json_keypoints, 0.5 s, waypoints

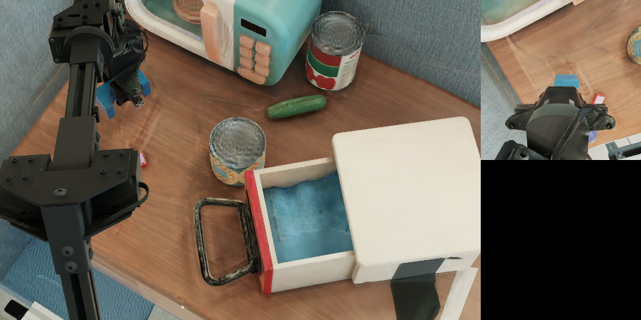R 323 246 54, 1 1 -100, -35 -94 -1, 15. Camera 4 -131 853, 36 23 -90, 54 -84 0
{"arm": {"points": [321.5, 244.9, 173.9, 329.1, 261.9, 54.1, 316.9, 229.5, 53.8]}}

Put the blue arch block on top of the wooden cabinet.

{"arm": {"points": [357.6, 55.4, 244.1, 357.1, 64.9, 124.1, 360.4, 45.2, 124.2]}}
